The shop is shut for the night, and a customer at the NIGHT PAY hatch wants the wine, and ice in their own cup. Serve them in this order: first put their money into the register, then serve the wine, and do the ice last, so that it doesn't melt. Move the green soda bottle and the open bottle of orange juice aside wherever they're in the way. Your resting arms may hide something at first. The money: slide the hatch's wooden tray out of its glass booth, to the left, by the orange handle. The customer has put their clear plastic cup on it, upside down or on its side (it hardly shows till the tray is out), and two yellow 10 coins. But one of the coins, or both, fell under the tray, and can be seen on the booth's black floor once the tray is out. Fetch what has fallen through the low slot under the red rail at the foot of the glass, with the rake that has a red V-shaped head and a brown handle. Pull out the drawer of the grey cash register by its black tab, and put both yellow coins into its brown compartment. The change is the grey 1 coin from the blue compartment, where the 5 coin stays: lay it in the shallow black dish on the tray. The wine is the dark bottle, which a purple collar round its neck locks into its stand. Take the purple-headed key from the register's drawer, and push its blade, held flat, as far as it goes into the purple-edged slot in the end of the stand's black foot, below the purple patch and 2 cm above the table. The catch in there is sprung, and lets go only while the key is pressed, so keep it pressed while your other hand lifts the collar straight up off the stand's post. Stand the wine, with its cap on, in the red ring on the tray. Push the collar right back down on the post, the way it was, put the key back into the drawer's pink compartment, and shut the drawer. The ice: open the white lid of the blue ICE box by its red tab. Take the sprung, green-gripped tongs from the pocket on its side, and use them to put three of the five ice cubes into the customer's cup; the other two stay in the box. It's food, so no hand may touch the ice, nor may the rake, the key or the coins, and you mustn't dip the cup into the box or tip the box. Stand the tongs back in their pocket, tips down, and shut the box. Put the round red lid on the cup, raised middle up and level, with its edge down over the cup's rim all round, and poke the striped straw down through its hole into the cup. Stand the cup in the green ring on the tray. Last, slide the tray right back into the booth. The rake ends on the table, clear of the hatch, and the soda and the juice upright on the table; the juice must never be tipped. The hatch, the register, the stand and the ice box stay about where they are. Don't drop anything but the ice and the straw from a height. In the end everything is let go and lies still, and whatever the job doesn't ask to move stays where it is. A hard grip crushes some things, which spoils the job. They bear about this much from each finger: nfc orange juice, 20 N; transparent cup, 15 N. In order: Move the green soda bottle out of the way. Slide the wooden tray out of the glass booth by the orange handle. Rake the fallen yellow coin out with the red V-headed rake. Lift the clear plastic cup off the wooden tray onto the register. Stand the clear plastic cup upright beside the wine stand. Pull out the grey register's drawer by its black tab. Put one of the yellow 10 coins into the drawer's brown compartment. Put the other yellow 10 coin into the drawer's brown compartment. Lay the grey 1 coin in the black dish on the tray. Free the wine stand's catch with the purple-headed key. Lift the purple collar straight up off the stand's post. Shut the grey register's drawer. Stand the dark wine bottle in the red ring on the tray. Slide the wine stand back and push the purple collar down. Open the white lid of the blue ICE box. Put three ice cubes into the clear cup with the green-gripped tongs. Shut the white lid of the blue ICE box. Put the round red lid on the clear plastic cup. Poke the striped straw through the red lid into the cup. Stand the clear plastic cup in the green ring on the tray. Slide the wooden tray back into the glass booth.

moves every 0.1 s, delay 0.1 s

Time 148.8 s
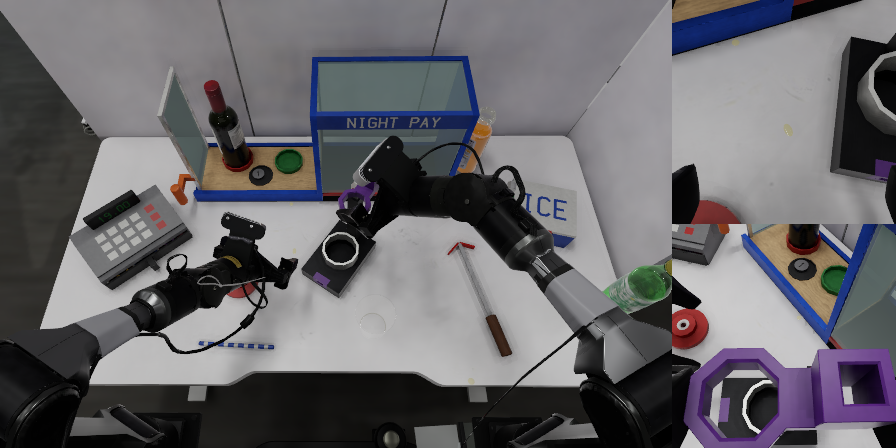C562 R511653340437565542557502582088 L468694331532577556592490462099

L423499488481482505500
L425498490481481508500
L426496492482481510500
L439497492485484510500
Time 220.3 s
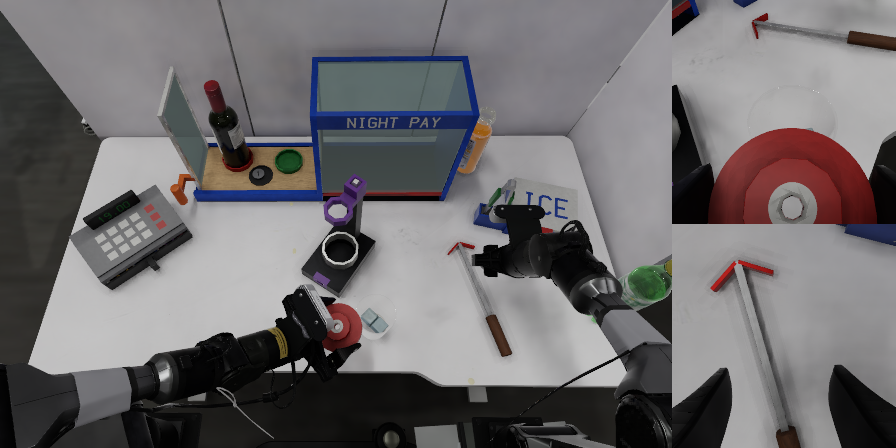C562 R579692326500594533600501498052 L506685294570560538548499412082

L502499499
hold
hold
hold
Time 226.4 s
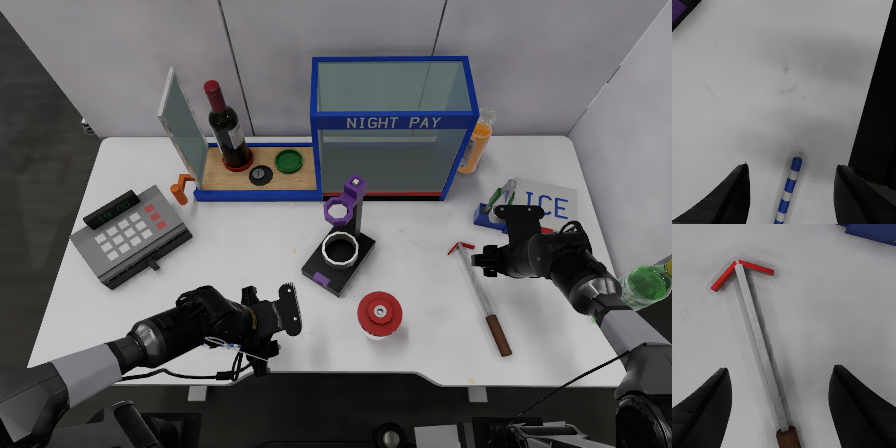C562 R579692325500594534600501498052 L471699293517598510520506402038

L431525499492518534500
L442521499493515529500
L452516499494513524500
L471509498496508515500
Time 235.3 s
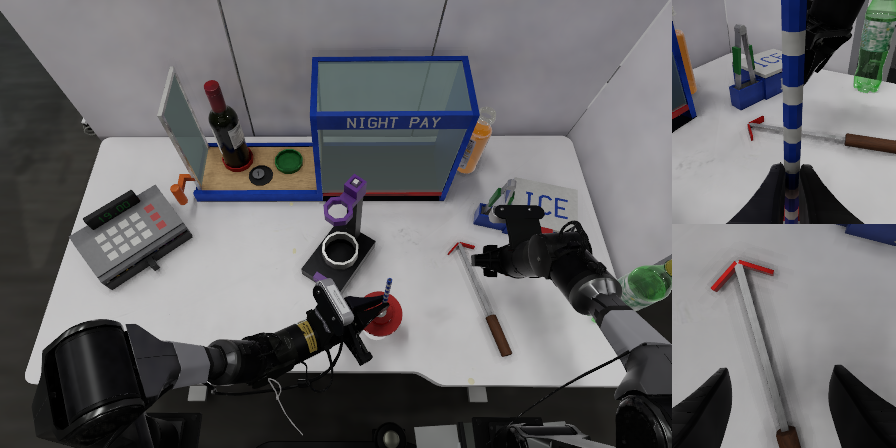C562 R579692325500594534600501498052 L523680302586524546547499412007

L497513498499500503500
L497512498499500503500
L496512498499500503500
L496512498499500503500
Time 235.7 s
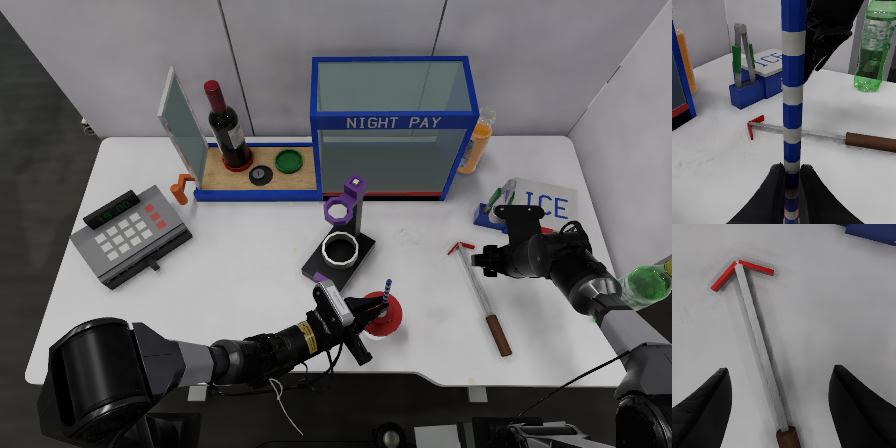C562 R579692325500594534600501498052 L523681302586523546547499412007

L496512498498500503500
L497511498498500504500
L497511498498500504500
L497510498498500504500
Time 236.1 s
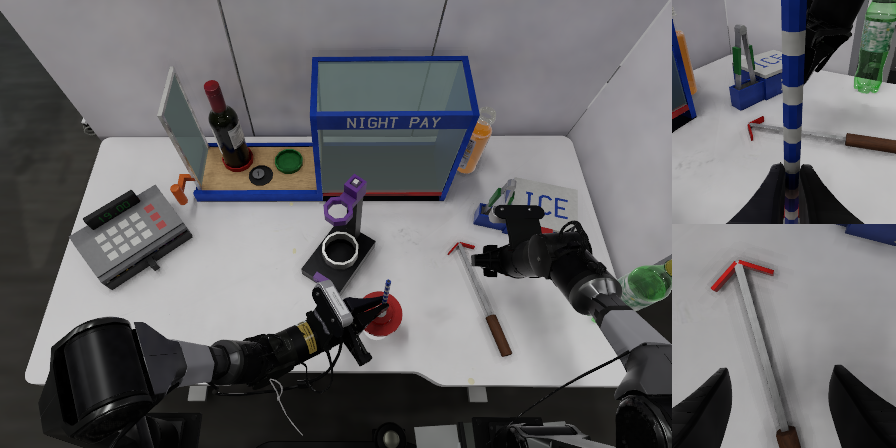C562 R579692325500594534600501498052 L523681302586523546547499412007

L497510498498500503500
L498510498498500503500
L498509498499500503500
L498508498499500503500
L498508498499500503500
L498507499
L499505499
L499505499
L499504499
L499504500
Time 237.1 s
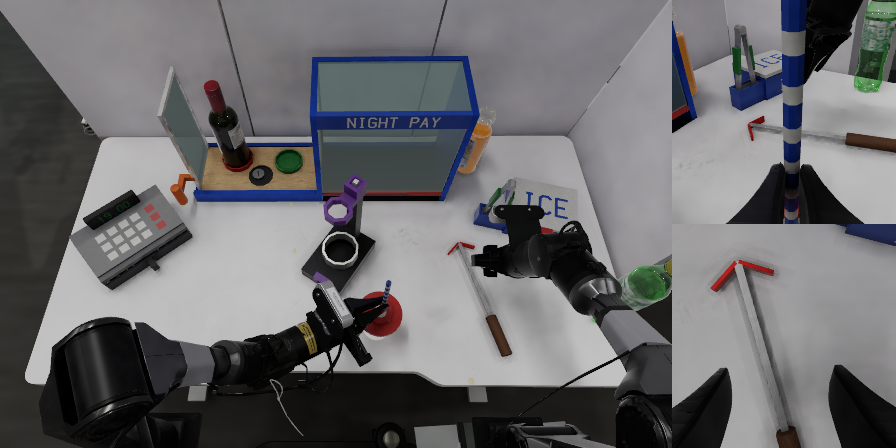C562 R579692325500594534600501498052 L523681302586523546547500412007

L499504500
L499503500
L499503499
L499503500
L499503500
L499503500
L499503500
L499503500
L498498499
L498492499
L497487498
L497482499
L498487500
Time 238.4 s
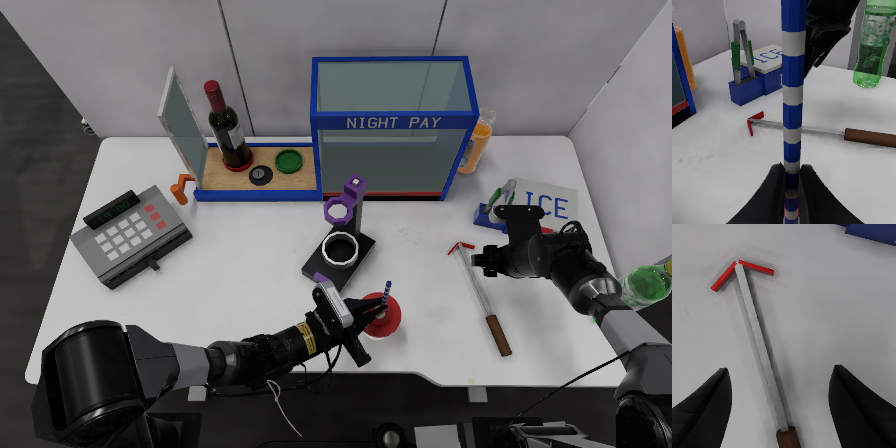C562 R579692325500594534600501498052 L522682301585527545547500412008

L500489502501500497500
L507474506505499490500
L509469507506499489500
L509466508506499488500
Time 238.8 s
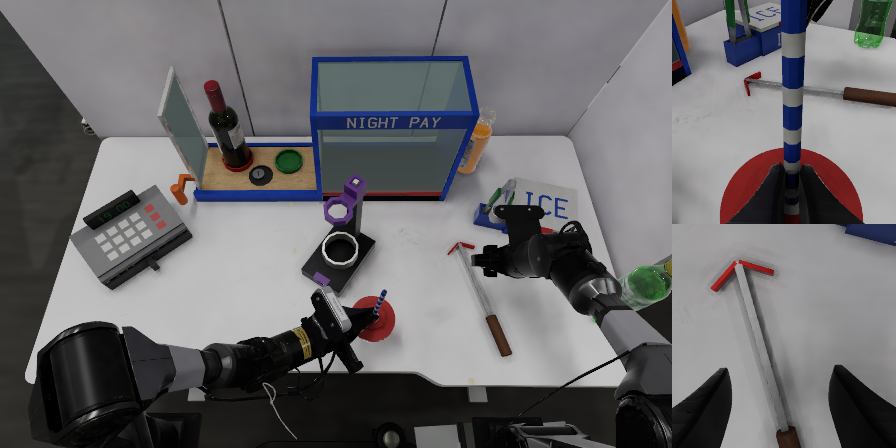C562 R579692325500594534600501498052 L519689299582538543547499412008

L510464508507499488500
L511463509507499487500
L511463509507499487500
L510465508506499488500
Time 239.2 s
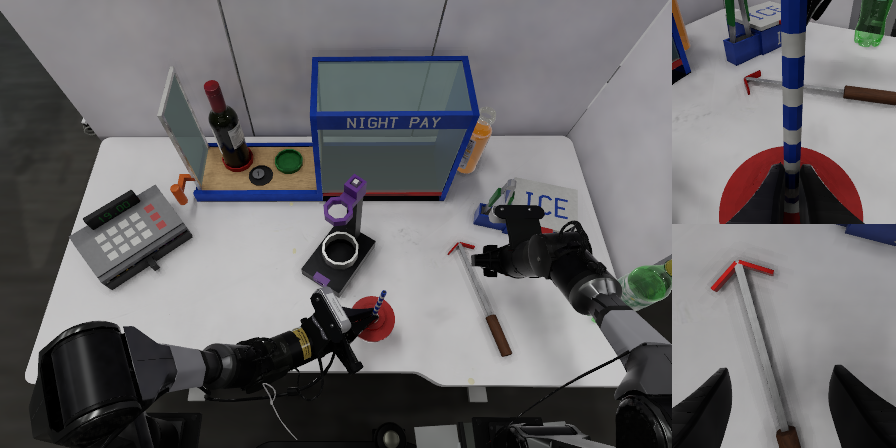C562 R579692325500594534600501498052 L519688299582537543547499412008

L508471507505500491500
L505481504503500494500
L502490503502500497500
L500496501
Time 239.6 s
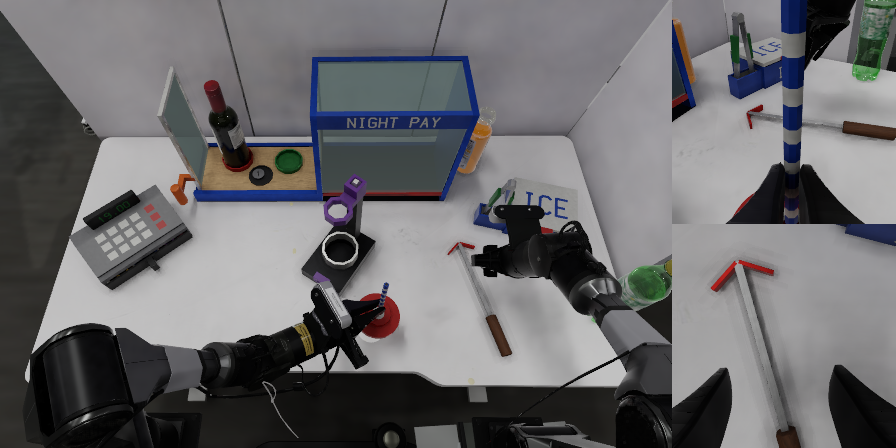C562 R579692325500594534600501498052 L522681301585528545547499412008

hold
hold
hold
hold
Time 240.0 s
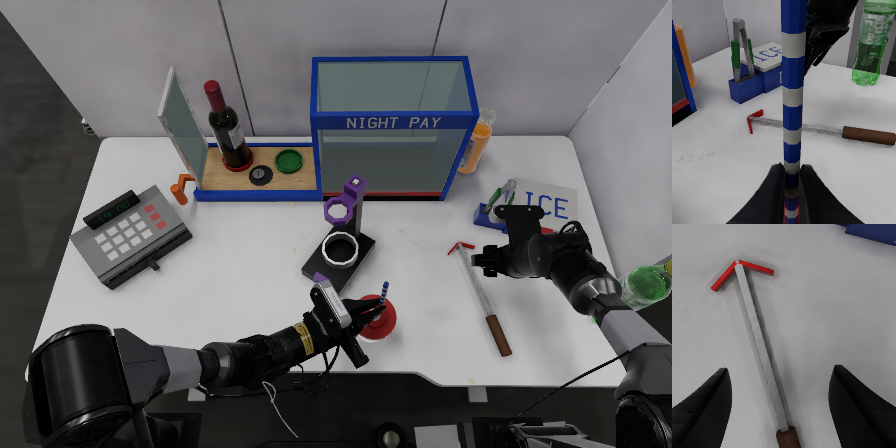C562 R579692325500594534600501498052 L522680301585526545547499412008

L497501499
L494502498
L492502496
L490504495
L492504496
L495504497
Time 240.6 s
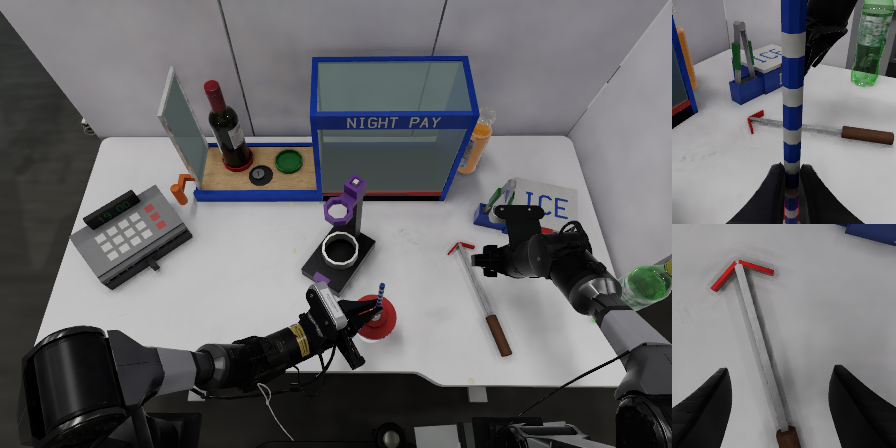C562 R579692325500594534600501498052 L520679300585526545547500412008

L496504499
L497504499
L497504499
L497504498
L498503499
L499502499
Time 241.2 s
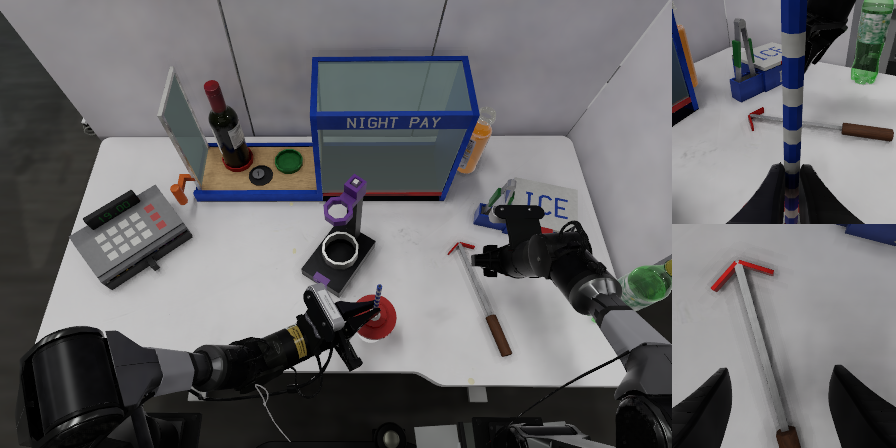C562 R579692325500594534600501498052 L519680300585526545547500412008

hold
hold
L499503500
L499505500
L500506500
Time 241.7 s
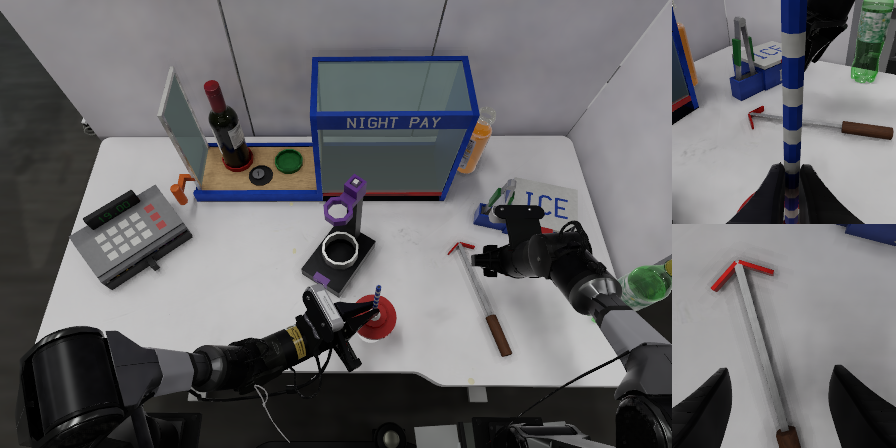C562 R579692325500594534600501498052 L519680300585526545547500412008

L500509500
L500511500
L500512500
L500509500
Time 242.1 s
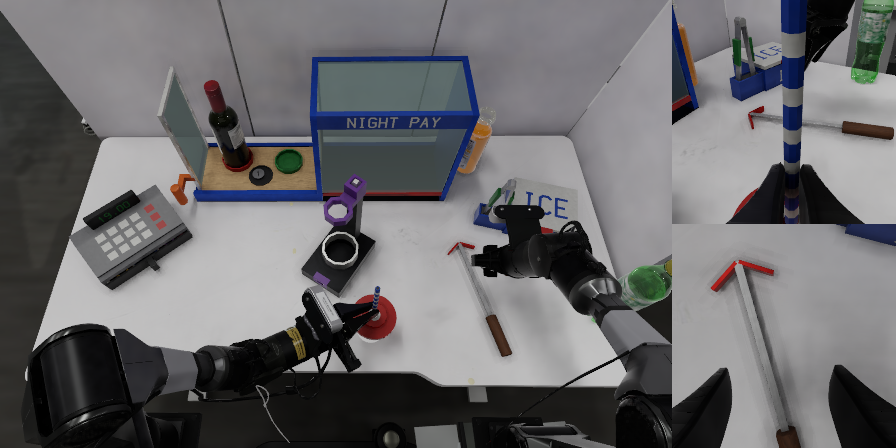C562 R579692325500594534600501498052 L519681300586525545547499412008

L500507500
L500506500
L500505500
L500505500
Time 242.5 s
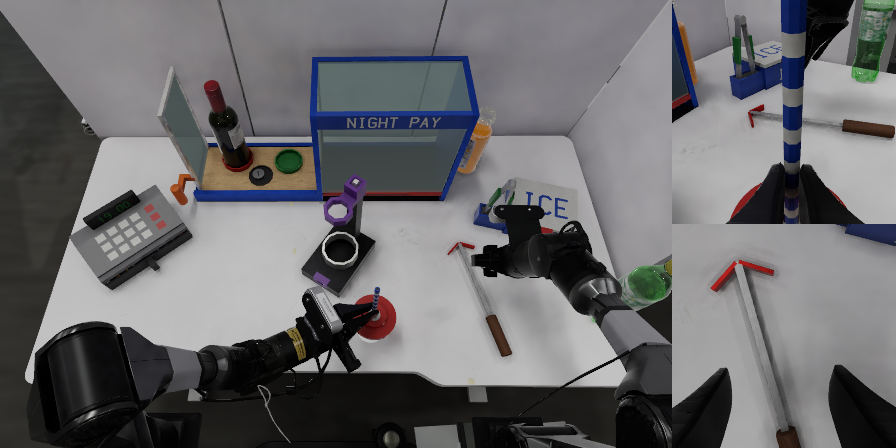C562 R579692325500594534600501498052 L519682300586525545547499412008

L500505500
L500504500
L500503500
hold
hold
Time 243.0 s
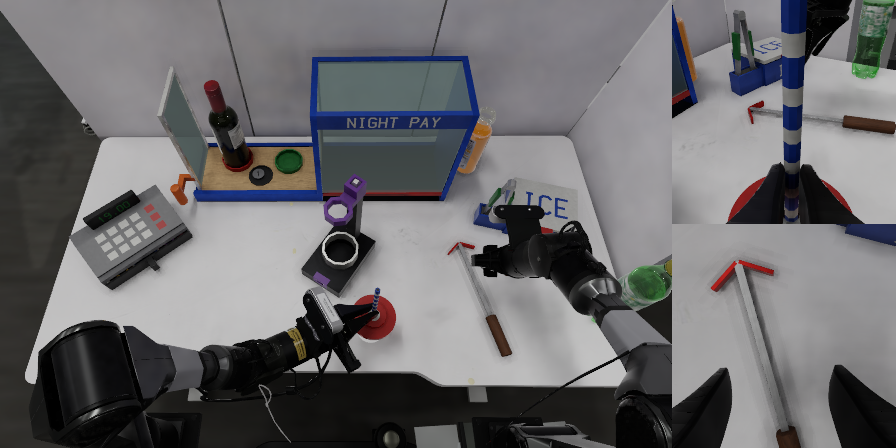C562 R579692325500594534600501498052 L519683300585526545547500412008

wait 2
L500506500
L500512500
L500510500500500500523
L500504500500500499523
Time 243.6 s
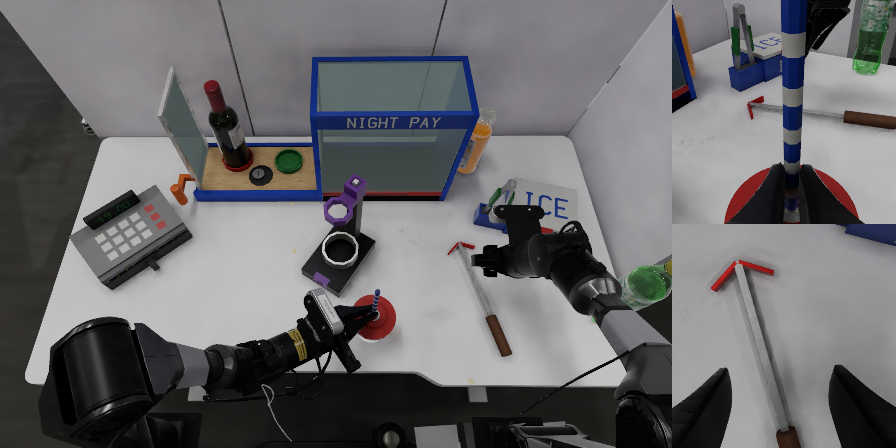C562 R579692325500594534600501498052 L519686300585527545547500412012

L500500500500500499512
hold
L489497494
L479495488
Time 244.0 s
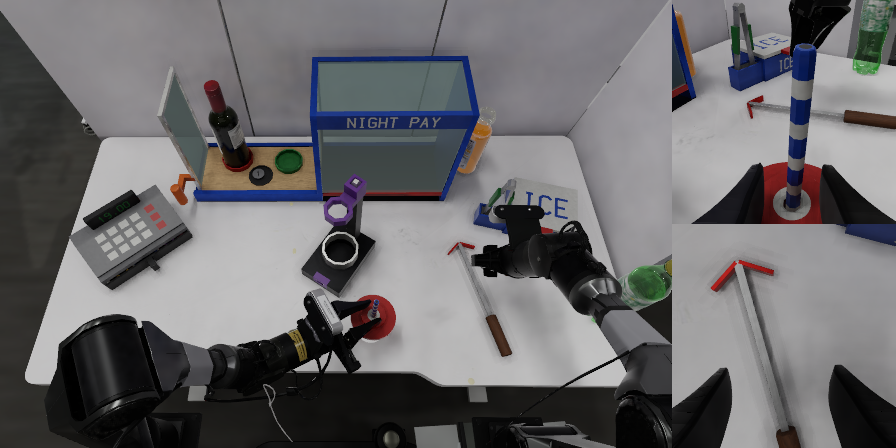C562 R579692325500594534600501498052 L518687300585526545547499412029

L476494486498500503500
L479494488497500506500
L486500492495500510522
L490508494493500513522
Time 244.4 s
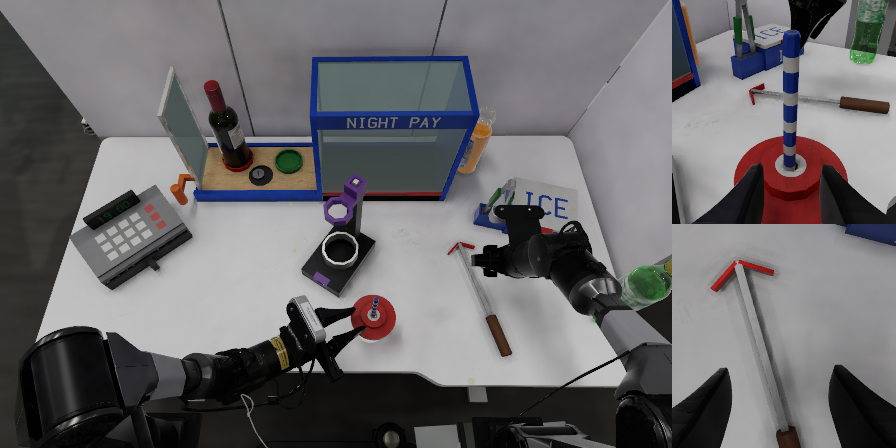C562 R579692325500594534600501498052 L511685296584531544547499412034

L494528496494500511540
L498544498496500507540
L501545500499500503526
L500540500500500501507
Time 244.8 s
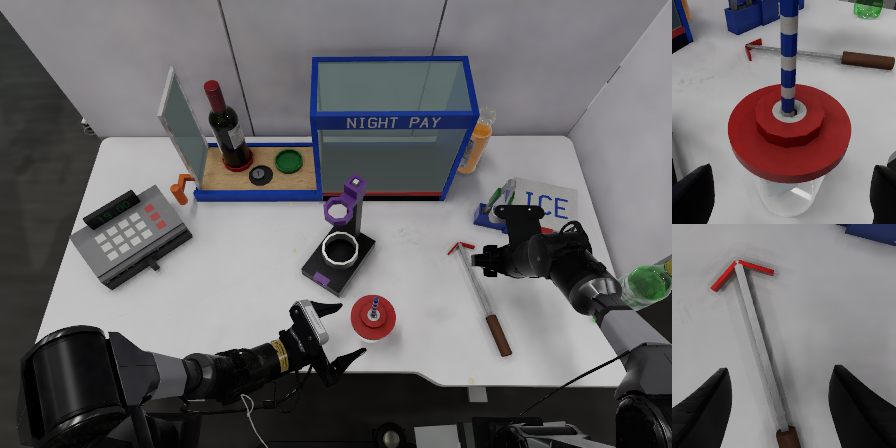C562 R579692325500594534600501498052 L509696295580544541547499411085

L501521500
L501507501
hold
hold
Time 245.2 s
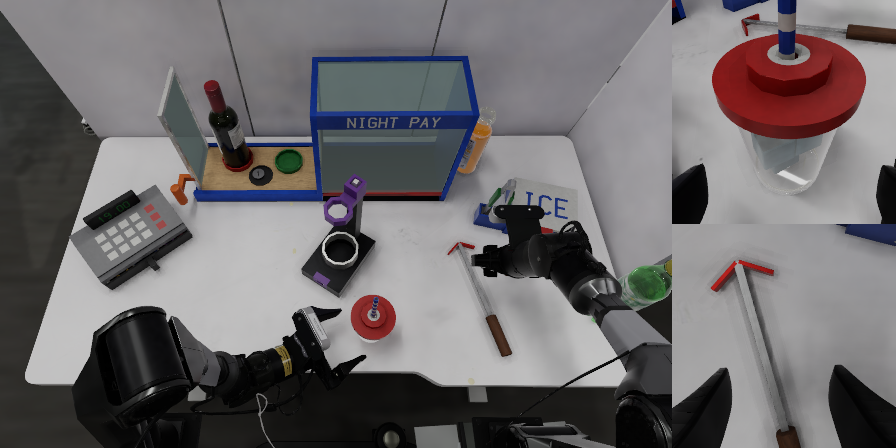C562 R579692325500594534600501498052 L509703294580544541547499411089

hold
hold
L509501505
L517503511500499500500
L524503514
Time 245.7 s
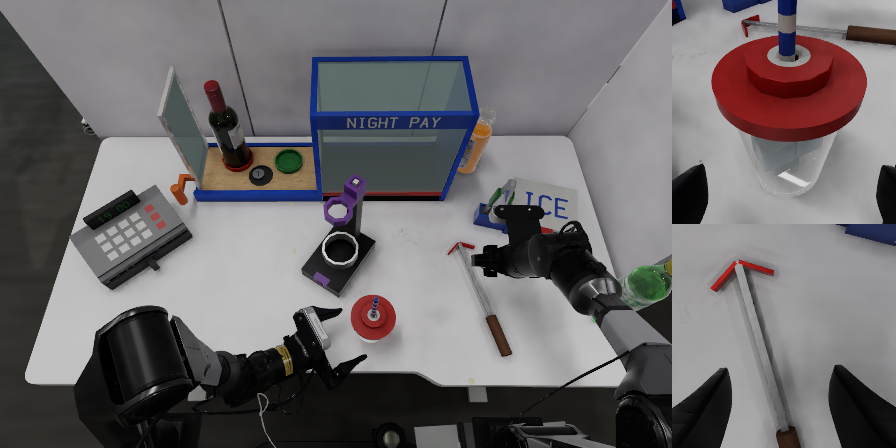C562 R579692325500594534600501498052 L511704295580544542547499411089

L526503515
L523502514
L521502513
L513502508
